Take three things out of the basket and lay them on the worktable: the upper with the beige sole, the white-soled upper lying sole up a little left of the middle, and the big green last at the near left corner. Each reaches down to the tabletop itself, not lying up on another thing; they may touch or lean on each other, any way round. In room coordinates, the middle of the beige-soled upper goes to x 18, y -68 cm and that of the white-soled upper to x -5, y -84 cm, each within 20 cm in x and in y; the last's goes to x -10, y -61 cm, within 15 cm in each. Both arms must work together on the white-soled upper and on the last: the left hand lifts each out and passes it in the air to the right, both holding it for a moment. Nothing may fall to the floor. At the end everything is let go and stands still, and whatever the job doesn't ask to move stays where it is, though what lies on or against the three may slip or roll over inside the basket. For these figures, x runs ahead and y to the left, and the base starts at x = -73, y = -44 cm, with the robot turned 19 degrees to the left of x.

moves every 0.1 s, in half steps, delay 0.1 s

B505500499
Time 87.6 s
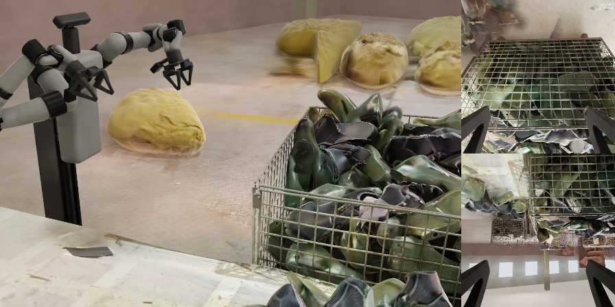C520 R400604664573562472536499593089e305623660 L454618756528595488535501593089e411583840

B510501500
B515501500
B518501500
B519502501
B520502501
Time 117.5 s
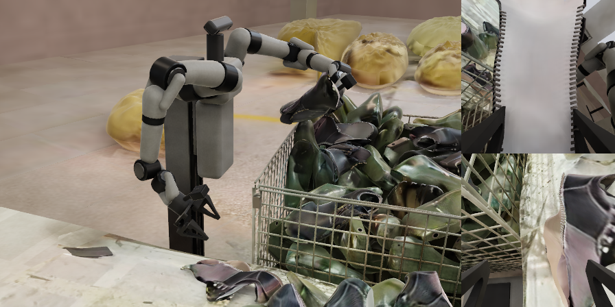C520 R488683598581558491468530410088e456575615 L566611665441508419443425534058e558588780

R570384519525468475500e503420539
R557390525527470478500
R554392528528470478500
R570386525527468474500
R571388531527468474500
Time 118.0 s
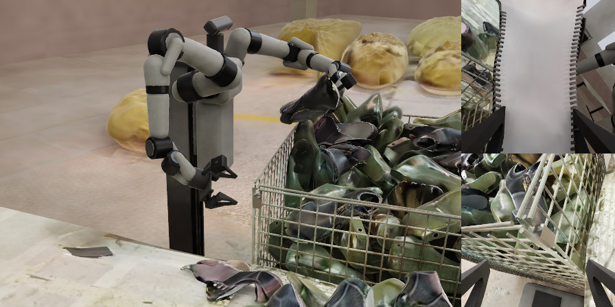C520 R505655605589536529504555417088e454557624 L566610665441508419443425534058e558588780

R568394539528468476500
R571396542528468478500
R573398547528468478500e503484508
R572402552531468479500e502492499
R566414552530470484500
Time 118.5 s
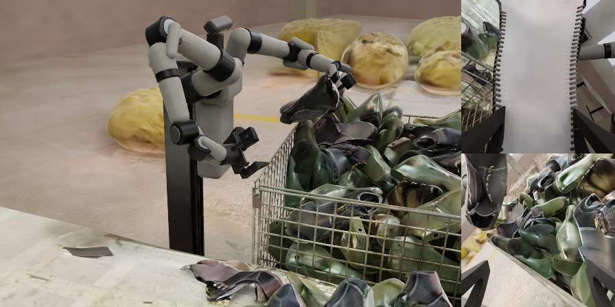C520 R524629615580507560539569439088e453551628 L566610665441508419443425534058e558588780

R561422549528472484500
R554434543522476484500
R544448536519482487500
R527466525513488494500
R519476519509492495500
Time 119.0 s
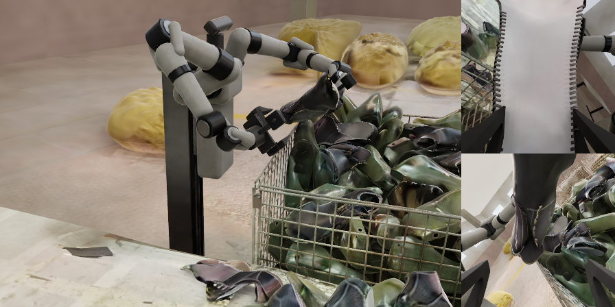C520 R536613625566487573556574463088e453553626 L566610665441508419443425534058e558588780

R509488508506496498500e490510495
R504494505e491510497
hold
R501502496
R499504498
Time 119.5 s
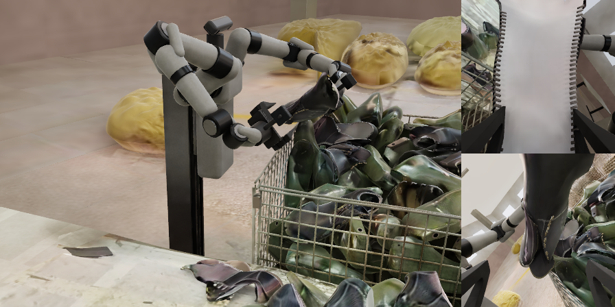C520 R538610627563482575559574467088e452554625 L566610665441508419443425534058e558588780

R499504498
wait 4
R513500515501500504500
R527498529502500506500
R540490552504500505500
R551482565
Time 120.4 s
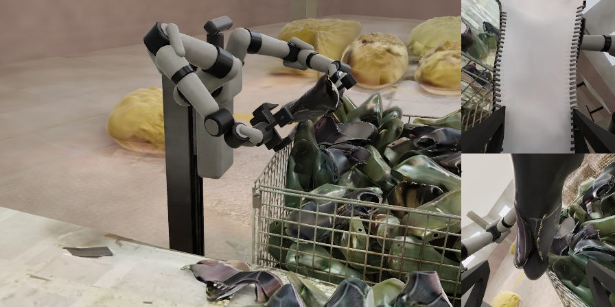C520 R541611629565485574555576466088e452555625 L566610665441508419443425534058e558588780

R554480566
R552480563
R543482553
R534484546
R522488528
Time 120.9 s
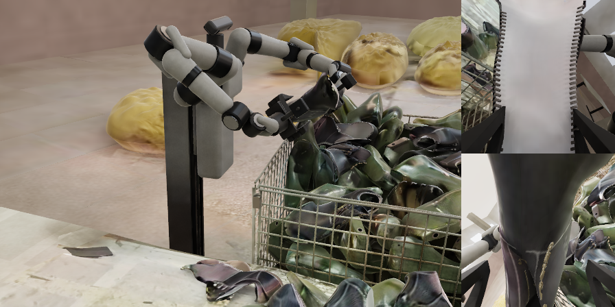C520 R553608644566486574554577467088e452557623 L566610665441508419443425534058e558588780

R515490518e493518492
R508492510502500499460e492516494
R503494503500498500460
R503494501499498498460
R502498499499500498460
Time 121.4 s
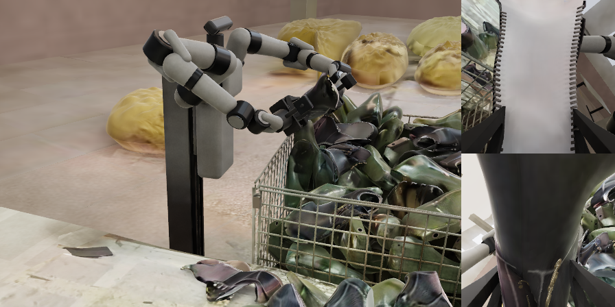C520 R555607647565484574555578468050e452559621 L566611665442508419443425534058e558588780

R502498499500500500460
R501498502500500500460
R502498499499500498460
hold
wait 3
L498500501500500500533
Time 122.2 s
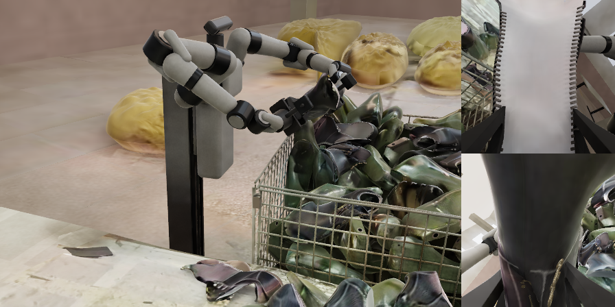C520 R555607647565484574555577468043e452559621 L567611665442508419442426534058e558588780

L498500501500500500533
L498502501502500499529
L506508500503498497510
L506506500
L504504501
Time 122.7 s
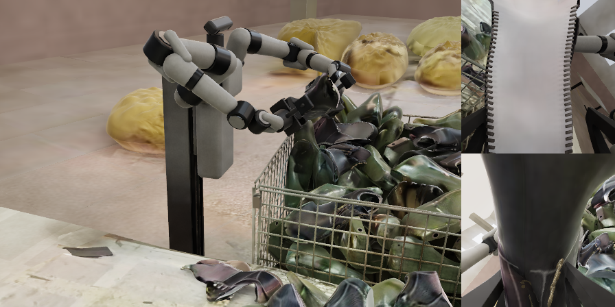C520 R555607647565484574555577468043e452559621 L565610665441507420444425536089e558588781

L503504501
L509502509
L516502518
R491502497499500504490 L532500540
R483504493498500507490 L547498560
R439516474494498519490 L552498582505496490500
R399526458489496531490 L544504593511494482500
R381534440485500537490e456452571 L530508602518492471500
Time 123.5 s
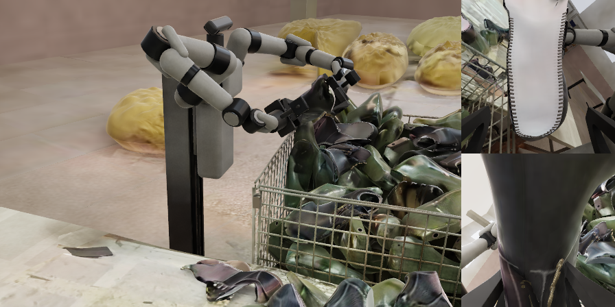C520 R548610644564492576549581467043e449556625 L573611677441511420441427534089e554584786

R384528442485500537490e464460564 L516504604520494464500
R386526447489498535490 L509502604521496461500
R387528447488498534490 L514506605522494463500
R387536445486500534490 L512506606522492463500
R387542445487500536490 L510508606521492461500
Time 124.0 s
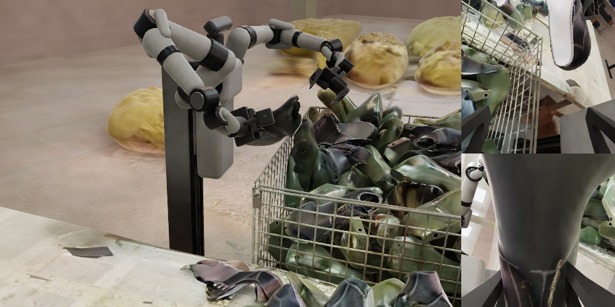C520 R519619630560523577523587456043e443546638 L577613702453541422420443519089e538572798

R389546446485500537490 L508508607522494463500
R391550445485498537490 L510506606522494463500
R394552447485498537490 L509508604522494463500
R393556445485498537490 L507508605522494463500
R396558446484498535490 L507508605522494463500
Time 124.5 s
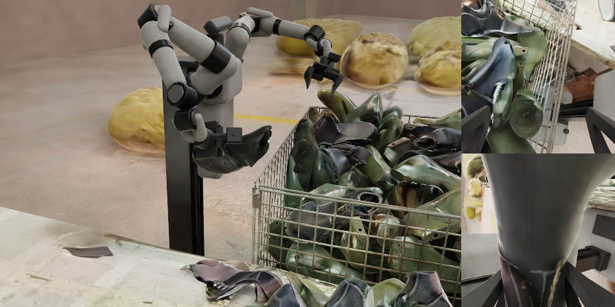C520 R492632615546553572496582442043e447544640 L580616728475567430405470506089e516562805

R395562444482498535490 L508508607522494463500
R395564444482498535490e536508469 L510510606522492463500
R398564445482496535490e541512463 L511510604522492463500
R394564447483496537490 L509510598522494465500
R393562445483498537490 L508508594524494465500
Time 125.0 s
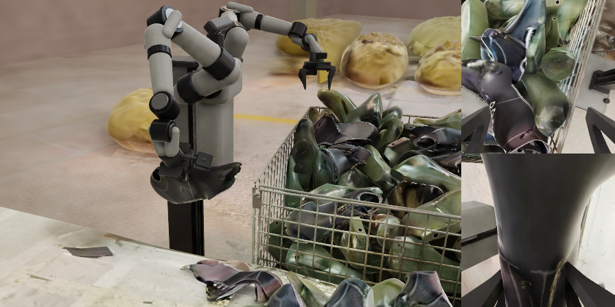C520 R465647600524575561475566429043e454546634 L582619754501583444400501499089e496556805

R395562444483498537490 L508508588524496465500
R394564447483496537490 L507508586524498465500
R394564447484496535490 L509510583524498465500
R392564447484496535490 L509510585524496465500
R392564447483496537490 L509508585524496465500
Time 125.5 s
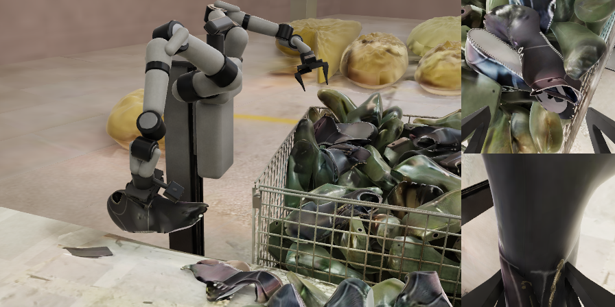C520 R439662584497588547460542419043e458555623 L584623775529588463405531501089e484555802

R394564449483496537490e525568449 L507508586525496467500
R391564450483498537490e523576450 L509508592525494467500
R390562448483498537490 L509508590524496465500
R410566456485498532490 L508510588524496465500
R430574468488498527490 L508510588525496467500
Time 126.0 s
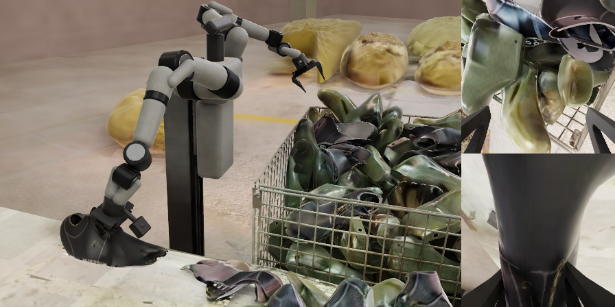C520 R411679568466589530454512412043e462575612 L587627798559579484421560510089e477555799

R458578487495500516490 L508510588525496467500e505496496
R476576497500500506490 L508512588525496467500e515496499
R489572504 L504518583524496471500
R488564502 L503518579523496473500
R492554503 L508512556518498477500
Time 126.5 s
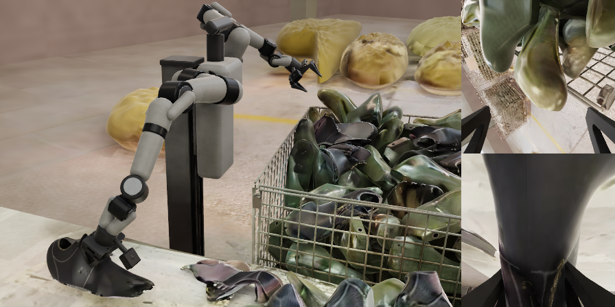C520 R407696567460587528454507412043e462591607 L589628817578562500439577521089e478555799

R494546502 L505512547513498483500
R492528501 L504506530509500489500
R489514499 L501506523506500494500
R487502500 L501504510
R490498501 L500504506e493510504
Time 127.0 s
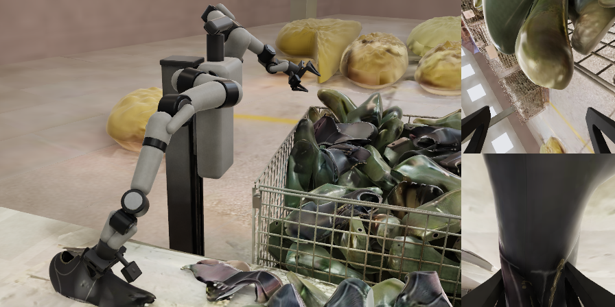C520 R407705566461588528454508412043e461600607 L590630825585552505449581527089e482557801

R494496500 L499502504e491508503
R494496500 L502496506
R494498500 L503494503
R494498500 L501496504
R496498499 L501498504
